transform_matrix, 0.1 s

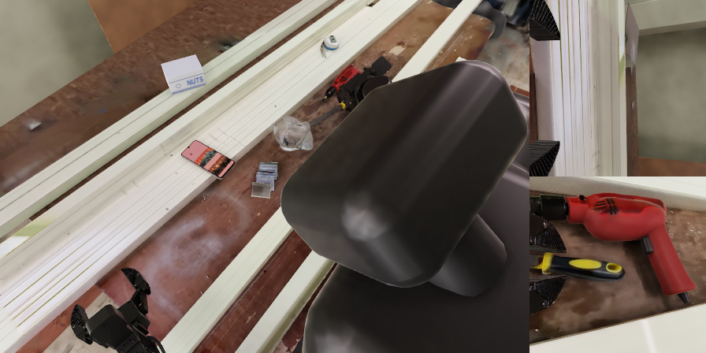R 355 -710 23, 26 -48 -84, -93 12 -35, 26. L 480 227 123, 95 -15 -27, -15 -99 1, 105. Camera 67 158 882, 33 -43 -84, -80 -60 0
right matrix: -0.266 -0.929 0.259 0.355 -0.871 0.116 -0.478 -0.710 0.414 -0.352 -0.839 0.023; gripper: 0.026
left matrix: 0.271 -0.150 0.951 0.480 -0.036 -0.989 -0.146 0.227 0.962 0.005 -0.273 0.123; gripper: 0.105

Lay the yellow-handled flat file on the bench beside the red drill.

right matrix: -0.267 -0.928 0.260 0.357 -0.871 0.116 -0.477 -0.709 0.413 -0.354 -0.839 0.031; gripper: 0.050
